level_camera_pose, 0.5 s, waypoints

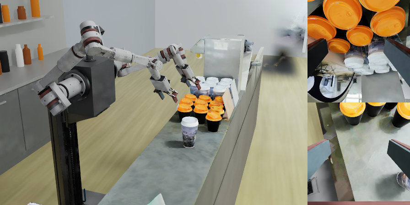R 88 644 1802, 36 80 47, 79 0 -61, 78. L 250 651 2049, 46 80 38, -65 1 76, 76. Camera 837, 0 34 94, 100 0 0
R522661701536580547579500439078 L562663762546580538435501576076

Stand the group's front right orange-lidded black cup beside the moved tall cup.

R535674722532581550584500446078 L574666788523581554407501537078
